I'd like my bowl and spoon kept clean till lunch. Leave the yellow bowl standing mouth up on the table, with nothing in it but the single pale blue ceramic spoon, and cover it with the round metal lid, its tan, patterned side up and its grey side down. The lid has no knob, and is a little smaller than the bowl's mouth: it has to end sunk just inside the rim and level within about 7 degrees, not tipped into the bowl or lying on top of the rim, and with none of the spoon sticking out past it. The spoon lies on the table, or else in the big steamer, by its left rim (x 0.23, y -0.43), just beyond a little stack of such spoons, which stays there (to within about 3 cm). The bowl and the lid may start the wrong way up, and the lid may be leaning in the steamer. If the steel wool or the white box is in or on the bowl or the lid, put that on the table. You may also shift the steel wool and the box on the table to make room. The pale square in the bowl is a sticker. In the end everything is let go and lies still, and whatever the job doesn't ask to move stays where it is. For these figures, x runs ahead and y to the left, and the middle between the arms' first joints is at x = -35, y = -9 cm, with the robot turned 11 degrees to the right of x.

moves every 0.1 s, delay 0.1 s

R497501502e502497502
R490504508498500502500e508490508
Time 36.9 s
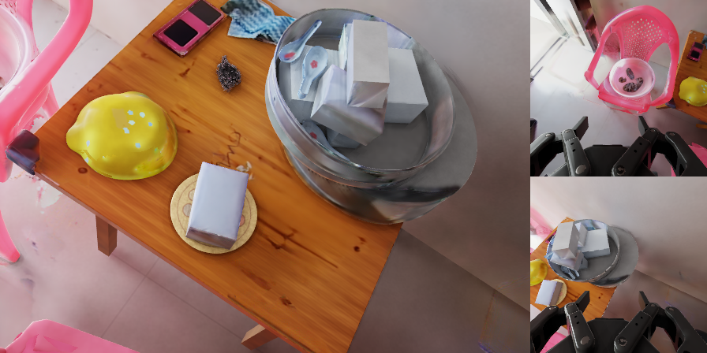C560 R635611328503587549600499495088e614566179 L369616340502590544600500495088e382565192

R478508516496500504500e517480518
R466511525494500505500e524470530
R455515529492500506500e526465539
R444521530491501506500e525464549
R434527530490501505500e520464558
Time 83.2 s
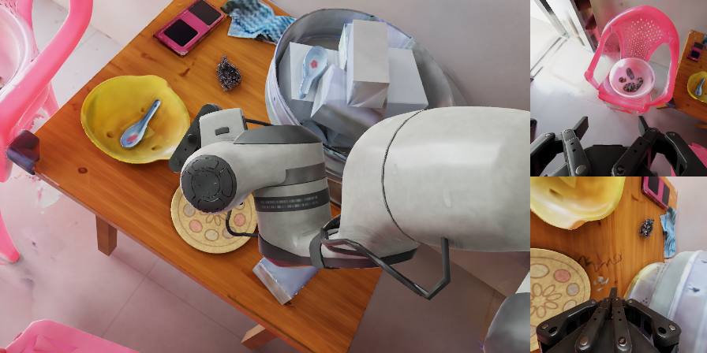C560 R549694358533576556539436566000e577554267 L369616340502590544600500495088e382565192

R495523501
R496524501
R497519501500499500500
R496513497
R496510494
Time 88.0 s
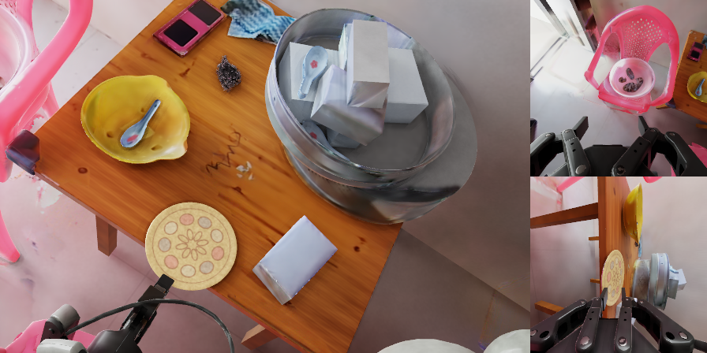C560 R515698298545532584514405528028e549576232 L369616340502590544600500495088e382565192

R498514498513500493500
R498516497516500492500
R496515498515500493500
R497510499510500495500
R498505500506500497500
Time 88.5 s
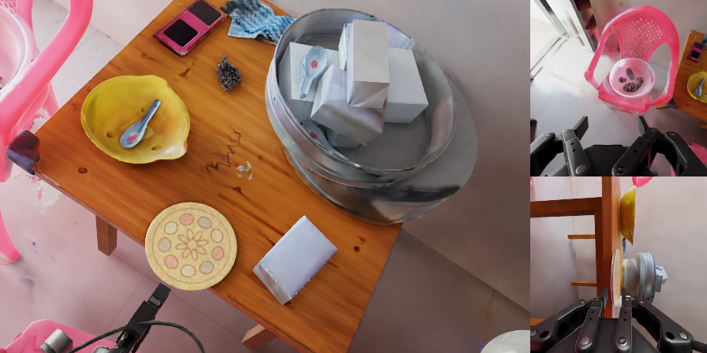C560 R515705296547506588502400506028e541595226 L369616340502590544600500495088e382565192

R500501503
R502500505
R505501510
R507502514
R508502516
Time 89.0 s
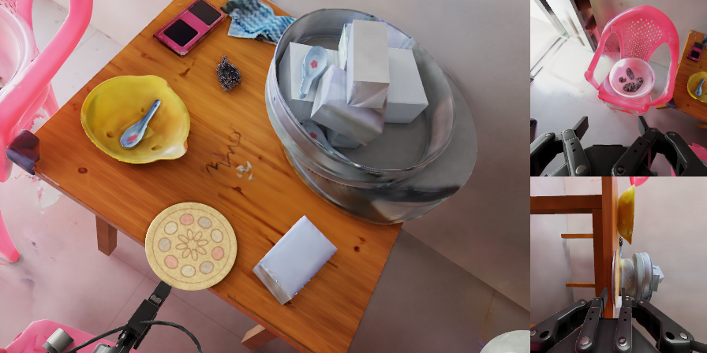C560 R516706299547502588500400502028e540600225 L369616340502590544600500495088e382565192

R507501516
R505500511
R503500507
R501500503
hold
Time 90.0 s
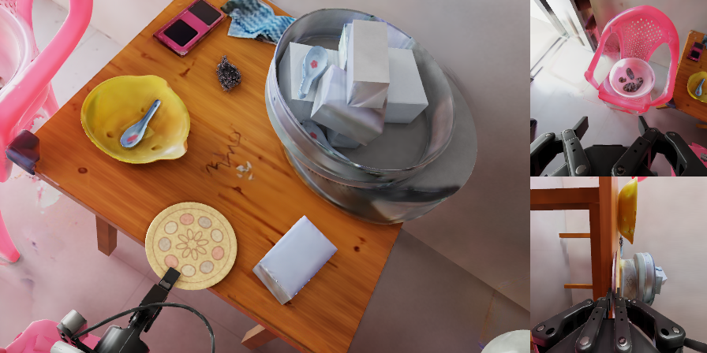C560 R519707305547502588500400502010e540599227 L369616340502590544600500495088e382565192

R500500500500500500491
R500495500500500500491
R500491500
R500478500
R500468500
R500459499
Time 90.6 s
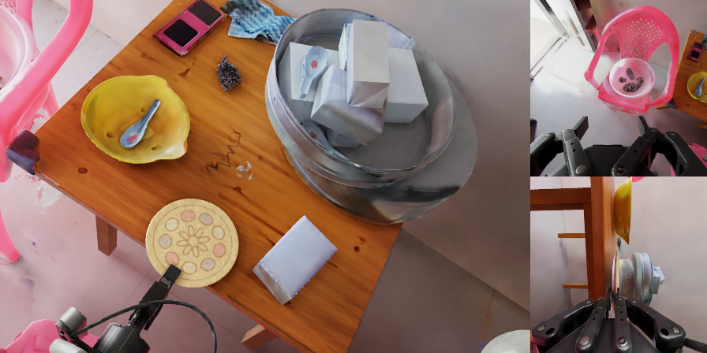C560 R519701305547502588501400502010e541594228 L369616340502590544600500495088e382565192

R500456499
R501457500
R501459500
R501471500
R500481500
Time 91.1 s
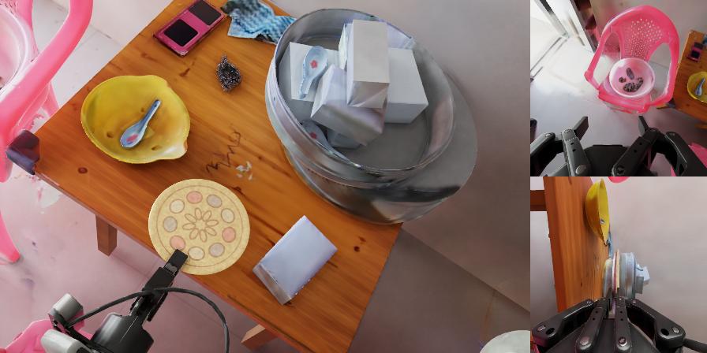C560 R519680305547503588501400503010e548578228 L369616340502590544600500495088e382565192

R500493500
R500498500
hold
hold
R494501505499499500491e499500504
R480504521496498501491e496503515
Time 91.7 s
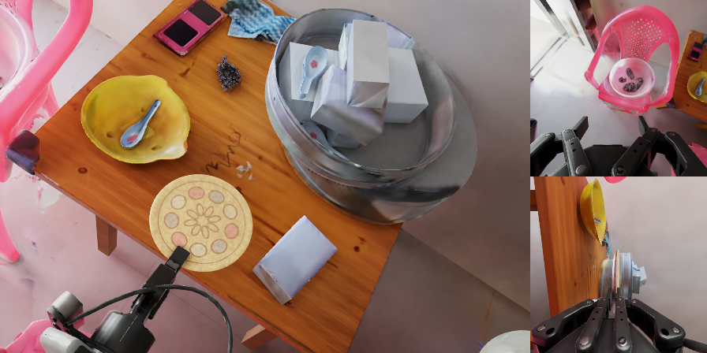C560 R519677305547503588501400503010e550576230 L369616340502590544600500495088e382565192

R463508543492498503491e493506532
R452509565490498504491e491510548
R450505577490497504491e493512555
R455499580492496504491e497513554
R464493576495496504491e501511548
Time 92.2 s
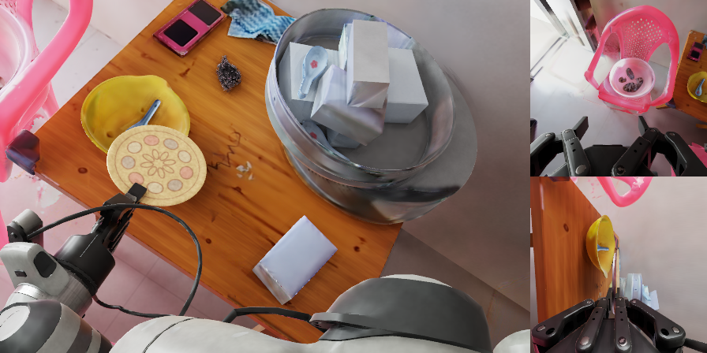C560 R498679334541519589506402518010e548579246 L369616340502590544600500495088e382565192

R475491564497497503491e503510539
R486494539498498501491e503507524
R494498512e501503508
R498500497
R500500497
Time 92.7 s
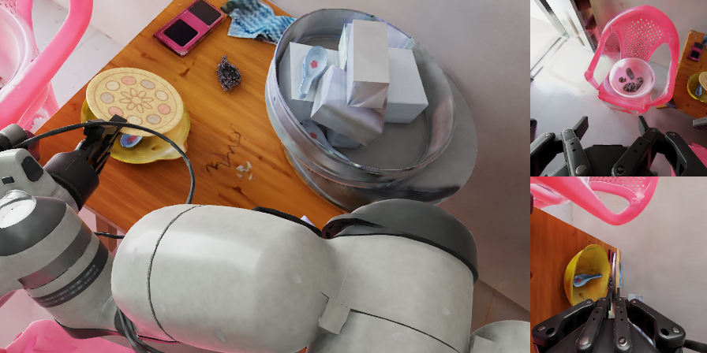C560 R489676357537524590509403523010e548582262 L369616340502590544600500495088e382565192

hold
hold
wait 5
R500503501
R500507501
R501514503
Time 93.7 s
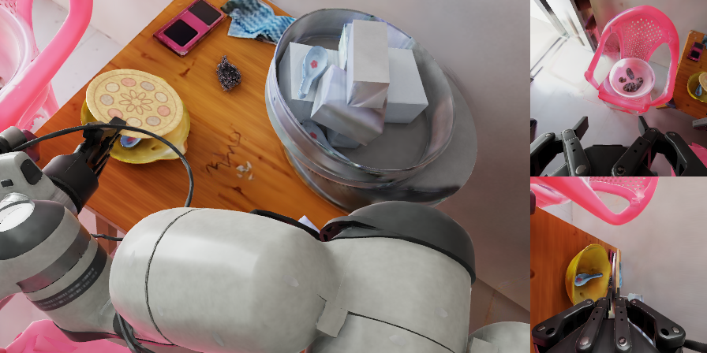C560 R489677356537524590508403523010e548583261 L369616340502590544600500495088e382565192

R501518505
R501518506
R500515505
R499509503
R499505502
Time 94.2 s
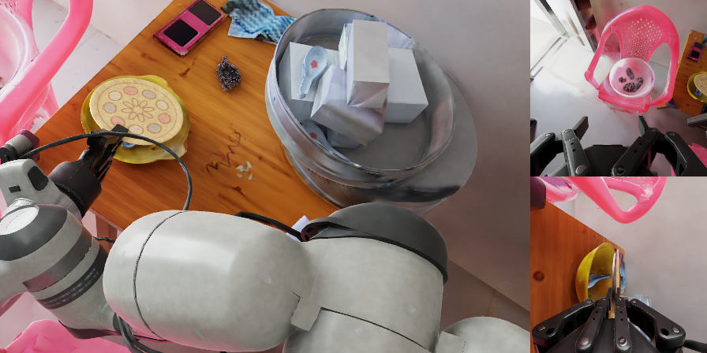C560 R490685358538524589508403523010e546588263 L369616340502590544600500495088e382565192

R499501502500499501514
R500500501500499501507
R500499501500499500507
hold
R499500498
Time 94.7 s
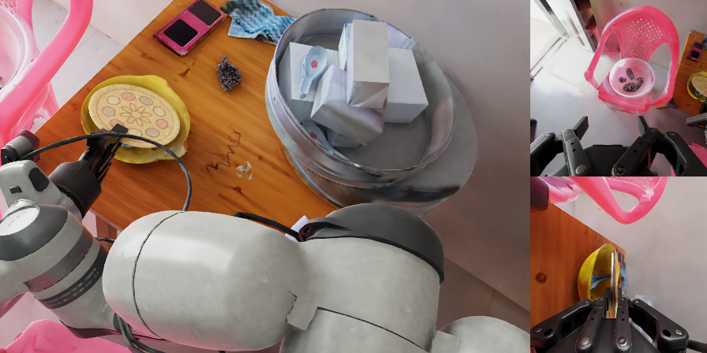C560 R490686358537524590509403523017e546588263 L369616340502590544600500495088e382565192

R498501495
R495504487
R493505482
R492506480
R493505483
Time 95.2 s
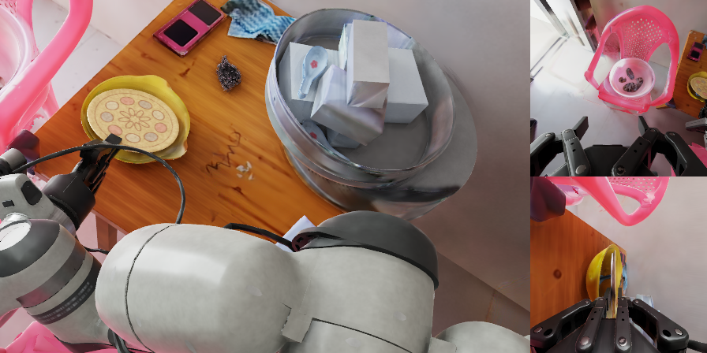C560 R487688353536524590509403523017e545589261 L369616340502590544600500495088e382565192

R496504490
R498502495
R499498498497501502500
R499495498493501503500
R500489498487500505500
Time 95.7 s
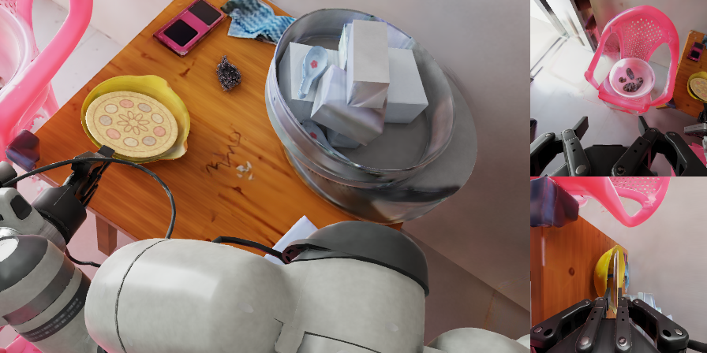C560 R485689348537527589510404525017e545589260 L369616340502590544600500495088e382565192

R502487499484500507500
R502490499482500508500
R502496499482500507500
R502501499482499507500
R502500499482499507500
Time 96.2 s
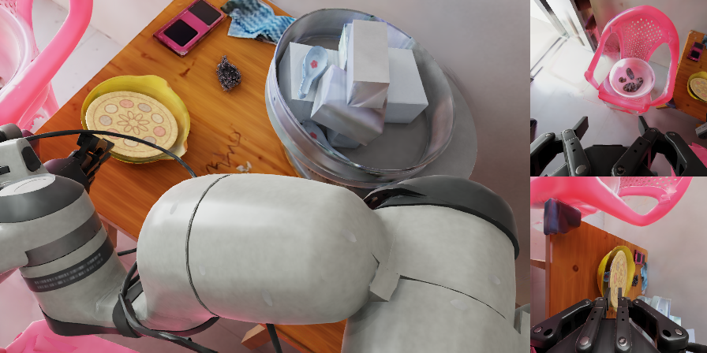C560 R485684348532556577522417552017e555575266 L369616340502590544600500495088e382565192

R502499499482500508500
R501499499482500508500
R501500499481500507500
R501500499481500507500
R500499499482499507500
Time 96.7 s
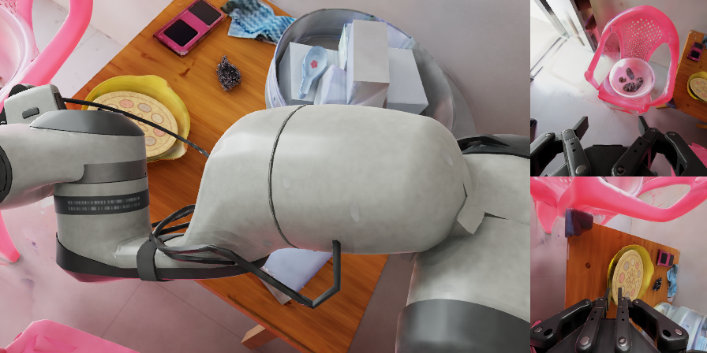C560 R486683348522582553532442575017e565567273 L369616340502590544600500495088e382565192

R500499498482499508500
R501499498482500508500
R501498499482500507500
R500503500487499505500
R499508500490499504500
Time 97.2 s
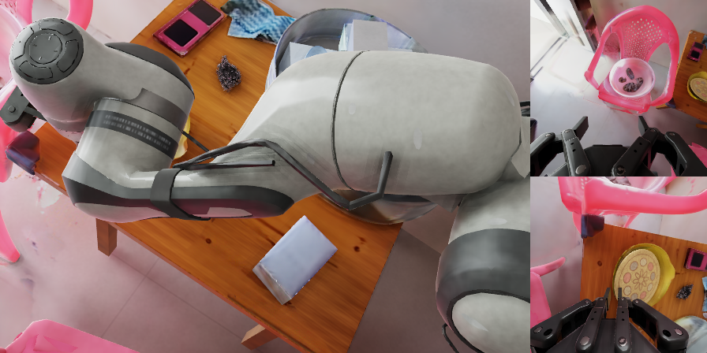C560 R486683349510596525537473589017e573566281 L369616340502590544600500495088e382565192

R500514502495500502500
R501514506
R502512507
R502512508
R502510509
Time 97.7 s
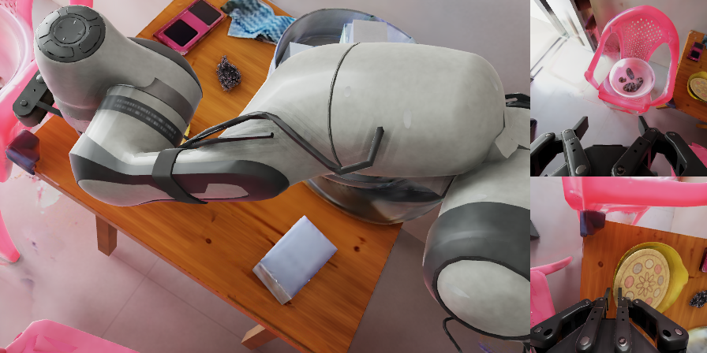C560 R487689351508598519537480590017e573569286 L369616340502590544600500495088e382565192

R502510508
R502508506
R502507506
R501506505
R500505503
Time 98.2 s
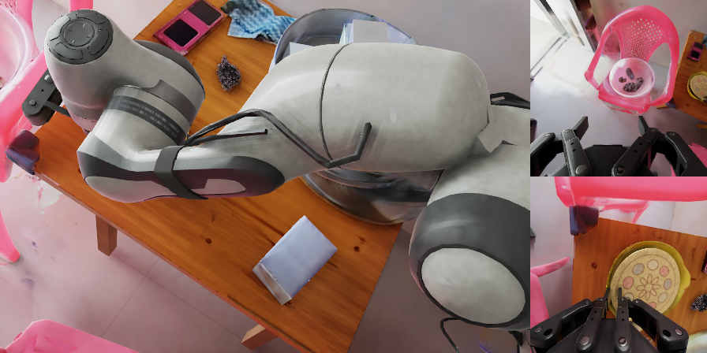C560 R488693354508598519538480590017e573571288 L369616340502590544600500495088e382565192

R500503502
R500502502
R500498500
R500495499
R498484495
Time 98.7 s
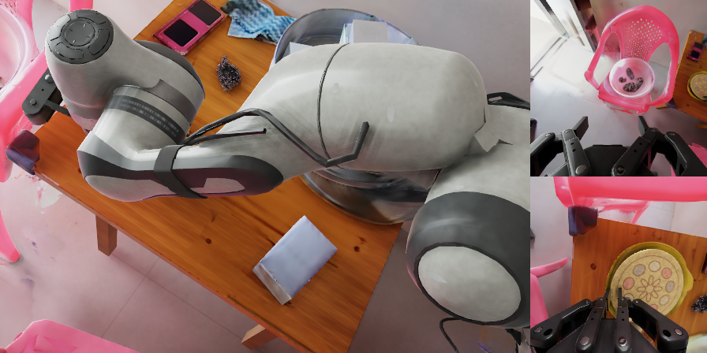C560 R488693354508598519538480590017e573571287 L369616340502590544600500495088e382565192

R497475490
R496464486500500500540
R496461485500500500540
R496460485500500500540
R496461485499500500531
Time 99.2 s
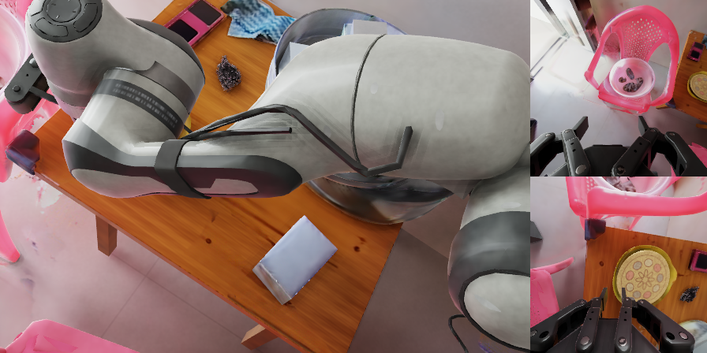C560 R486677349508598520537479590034e575564283 L369616340502590544600500495088e382565192

R498472489499500500522
R499483494500500500513
R500496498
hold
hold
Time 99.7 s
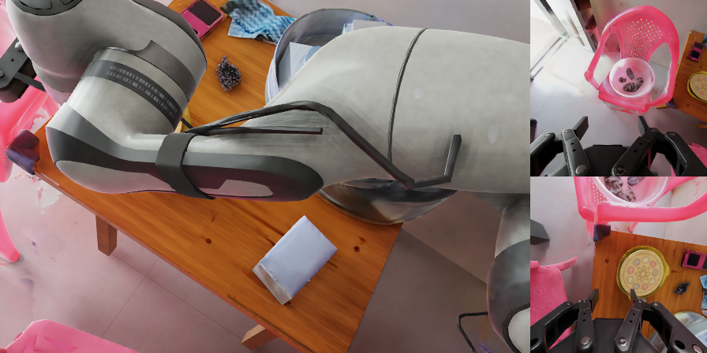C560 R484667345508598519537479590061e578560278 L369616340502590544600500495088e382565192

hold
hold
hold
hold
hold
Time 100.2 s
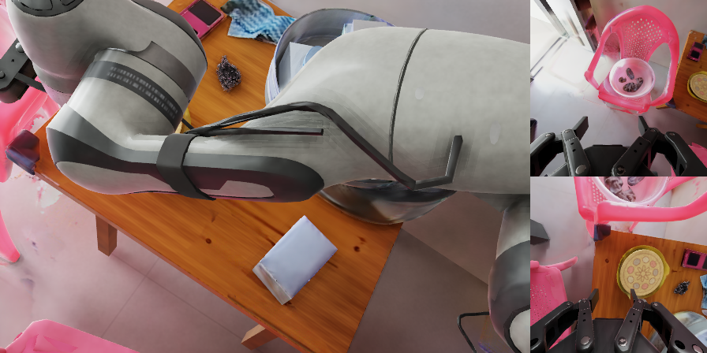C560 R485666345507598520538479590061e578560278 L369616340502590544600500495088e382565192

hold
hold
hold
hold
hold
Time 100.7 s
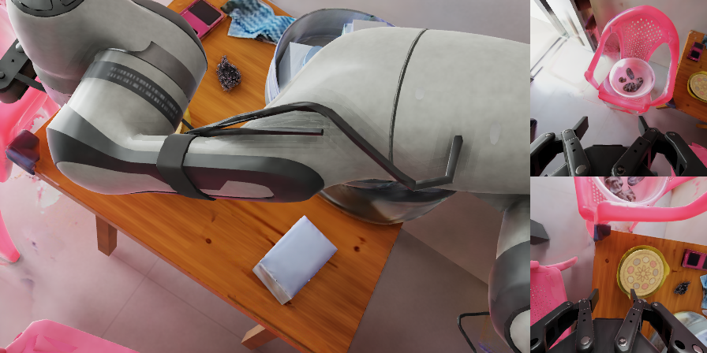C560 R485666345507598520538479590061e578560278 L369616340502590544600500495088e382565192

done
